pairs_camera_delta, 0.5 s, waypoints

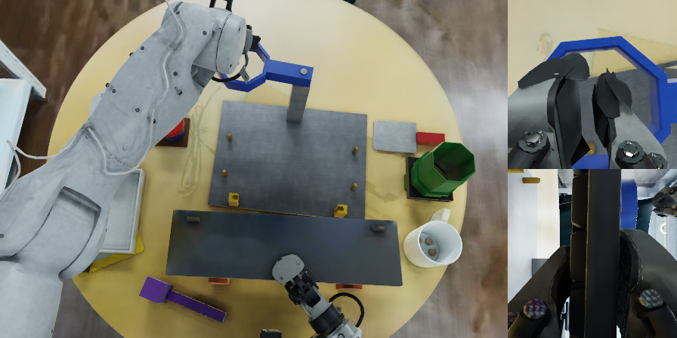R 52 180 773, -62 -75 25, 0 -31 -95, 22. L -22 -253 771, 18 -32 93, 96 28 -9, 3. Camera 918, 0 -31 -95

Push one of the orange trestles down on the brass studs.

R: position x=+66 y=-6 z=-17 rotation rx=-0.3 ry=+1.0 rz=+2.9 grip=-22 | L: position x=-10 y=+89 z=-2 rotation rx=+4.3 ry=+0.0 rz=-2.2 grip=+28
